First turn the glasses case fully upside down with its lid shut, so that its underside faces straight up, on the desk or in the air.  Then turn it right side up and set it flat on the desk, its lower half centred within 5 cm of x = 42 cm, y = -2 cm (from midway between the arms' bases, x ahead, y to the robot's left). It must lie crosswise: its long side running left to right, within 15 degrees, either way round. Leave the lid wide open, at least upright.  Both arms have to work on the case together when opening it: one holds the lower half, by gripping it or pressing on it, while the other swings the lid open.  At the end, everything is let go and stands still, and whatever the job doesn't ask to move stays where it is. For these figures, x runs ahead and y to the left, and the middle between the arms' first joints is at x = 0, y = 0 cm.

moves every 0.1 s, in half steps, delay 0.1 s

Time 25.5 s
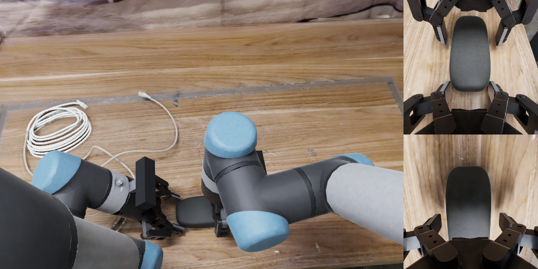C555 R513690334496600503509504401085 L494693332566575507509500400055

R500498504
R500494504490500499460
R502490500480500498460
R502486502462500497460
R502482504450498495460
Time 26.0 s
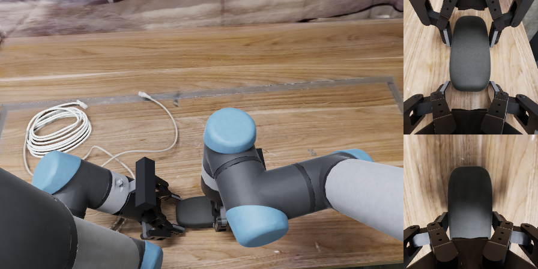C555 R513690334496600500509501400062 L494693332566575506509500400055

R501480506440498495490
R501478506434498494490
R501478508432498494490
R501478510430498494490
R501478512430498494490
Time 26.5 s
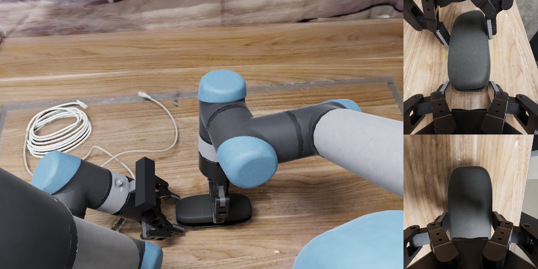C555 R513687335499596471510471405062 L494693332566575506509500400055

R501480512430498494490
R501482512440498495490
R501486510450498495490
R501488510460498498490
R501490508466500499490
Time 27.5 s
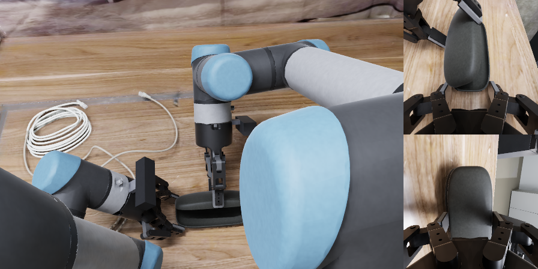C555 R513684338504571430509430429062 L494693332566575507509500400055

R501494506474500500490
R501494506474500500490
R501494506478500500490
R502496504484500499490
R500496504490500499490
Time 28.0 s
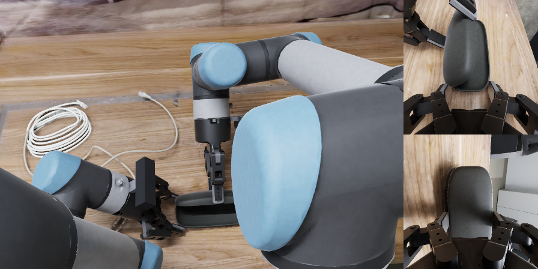C555 R513683338505562422509422438062 L494693332566575507509500400055

R500496502494500499490
hold
R502498500498500500523
R502498500498500500523
R502498500498500500523
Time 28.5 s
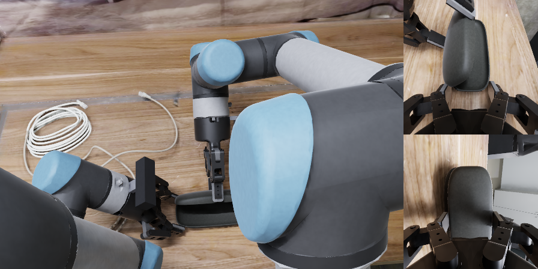C555 R513683339505560420508420441062 L494693332566575507509500400055

R502498500498500500523
R502498500498500502520
hold
hold
hold
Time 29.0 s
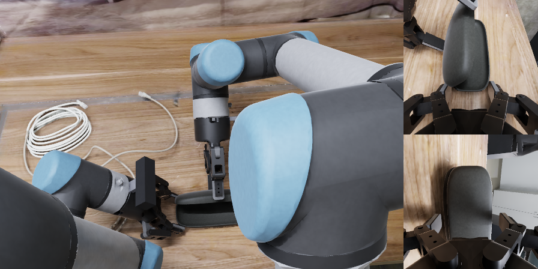C555 R513683338505559419508419441085 L494693332566574507509500400055

R502498504
R502498504
hold
hold
hold
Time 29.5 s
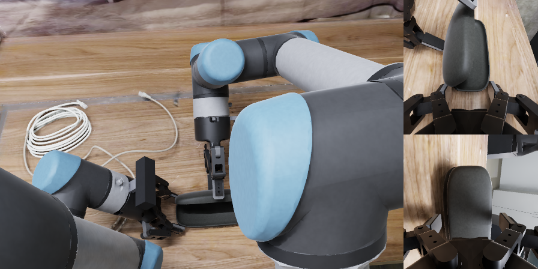C555 R513683339505559419509419442085 L494693332566574507509500400055

R500498502516502499500
R498498504532502501500
R498498500548502502500
R498496498558502503500
R499498494564502506500
R499498490566502506500
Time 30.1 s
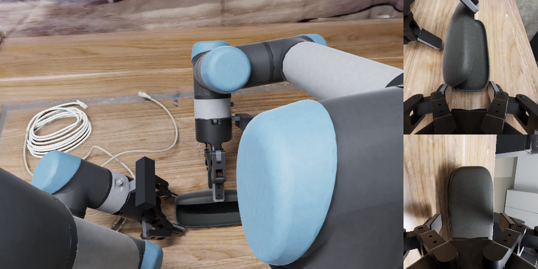C555 R513683339503571430509430429085 L494693332566575507509500400055

R499500490566502506500
R499502490566502506500
R498502496568502506500
R498500500568502504500
R497498506568502504500
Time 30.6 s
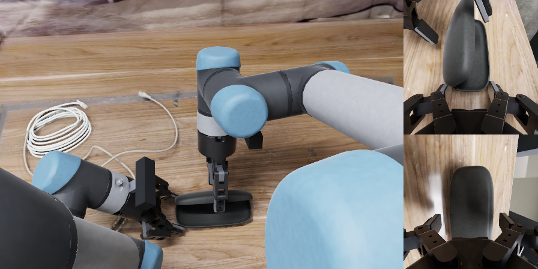C555 R513684338500590457510458410085 L494693332566575507509500400055

R497496510568502504500
R497492516568502506500
R496488520566502506500
R496484526562502506500
R495480532558502505500
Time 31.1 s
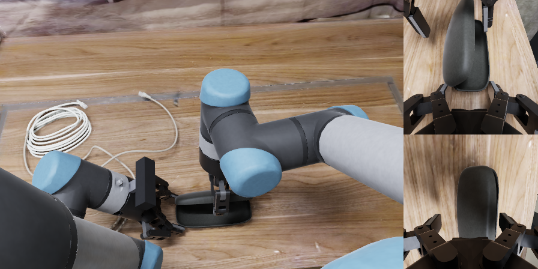C555 R513685341497600491509491401085 L494693332566575507509500400055

R495476534542502504500
R495472534530500503500
R495472536516500501500
R495472536510500501500
R495474538
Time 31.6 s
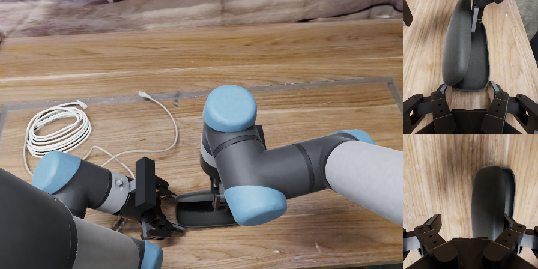C555 R512682346495599511508511401085 L494693332566575507509500400055

R496476540
R497484532
R497488532
R497492532
R499494528
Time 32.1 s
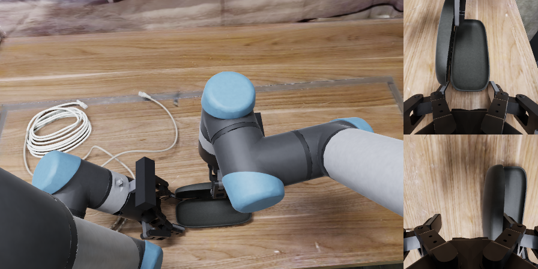C555 R511679351495599513508513401085 L494693332566575507509500400055

R499496528
R499498528
R498500526
R498500522
R499496516
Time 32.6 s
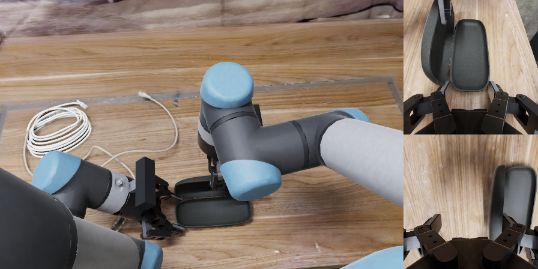C555 R511678355495599513508513401085 L494693332566575507509500400055

R499492510
R502480502
R502472496
R503462494
R501454494
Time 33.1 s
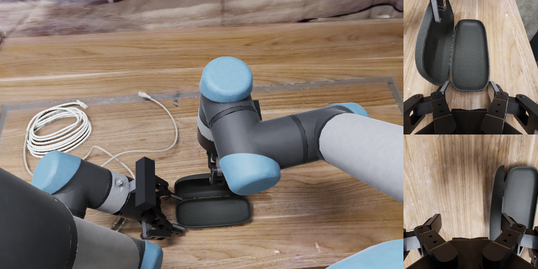C555 R511677357495599512508513401085 L494693332566575507509500400055

R500462496
R500470498
R500480498
R500486498
R500490500
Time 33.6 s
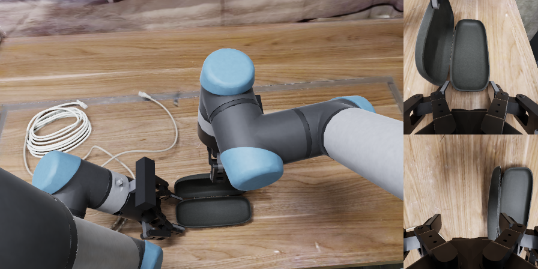C555 R511673356495599512508512401085 L494693332566575507509500400055

R500492500
R500492500
R500492500
R500492500
R500494500
R500496500
hold
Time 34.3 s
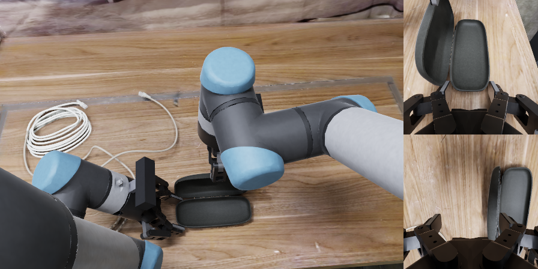C555 R511672356495599513508513401085 L494693332566575507509500400055

hold
hold
hold
L500500500500500500514
L500500500500500500512
L502500500500500500512
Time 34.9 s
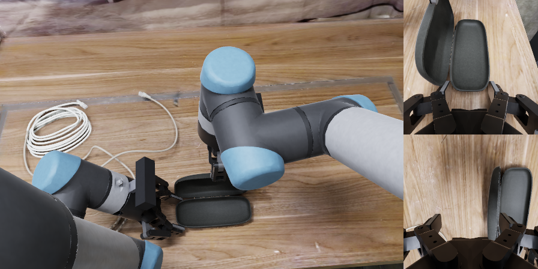C555 R511672356495599513508513401085 L494693332566575507509500400055

L502500500500500500512
L500500500500500500510
hold
hold
hold
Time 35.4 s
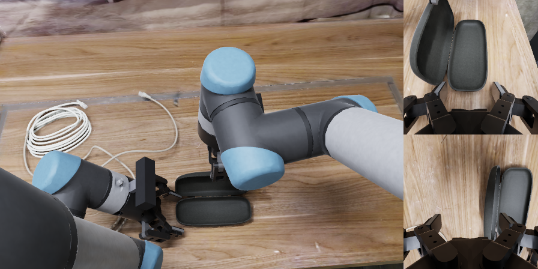C555 R511672356495599513508513401085 L494693332566575506509500400067

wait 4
R498494500 L492500499
R498488500 L484498499
R500484500 L478498498
R500478500 L474494498
R500476502 L474492496
R500474502 L474490496
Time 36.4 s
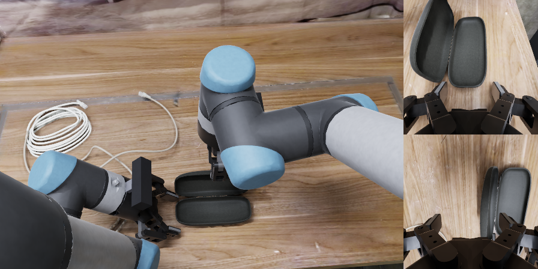C555 R511671356495599512508513401085 L492693332566575507509500400066

R500474502 L478490496
R500470502 L476482496
R500464502 L476476496
R500462502 L478468496
R500460502 L480462496
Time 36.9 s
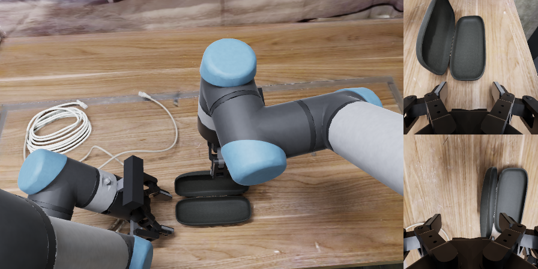C555 R511667356495599512508513401085 L488691332566575507509500400066

R500468504 L486468497
R500476504 L490476497
R500482504 L494486497
R500488502 L496492500
R500490502 L498496500
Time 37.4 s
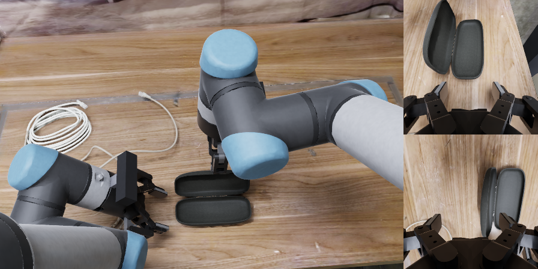C555 R511664356495599512508513401085 L486687331566575506509500400066

R500492502
R500494502
R500494502
R500494502
R500494502
R500494502
R500494502
R500496502
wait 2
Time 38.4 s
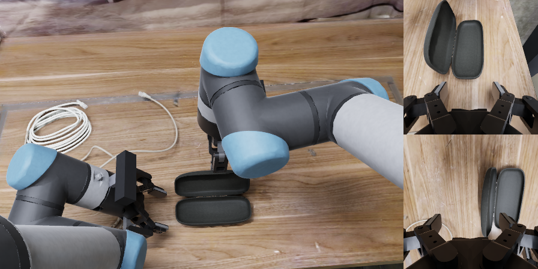C555 R511663356495599513508513401085 L486687331566575506509500400066

hold
hold
hold
hold
hold
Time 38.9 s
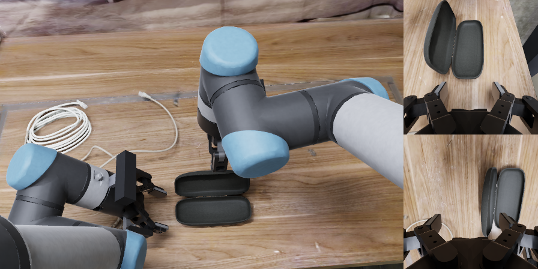C555 R511663356495599513508513401085 L486687331566575507509500400066

hold
hold
hold
hold
hold
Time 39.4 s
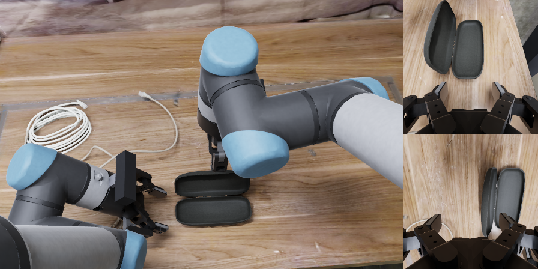C555 R511663356495599513508513401085 L486687331566575507509500400066

hold
hold
hold
hold
hold
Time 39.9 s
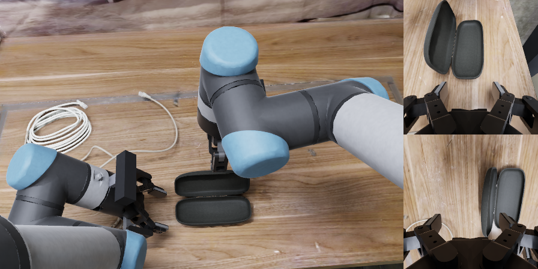C555 R511663356495599513508513401085 L486687331566575507509500400066

done
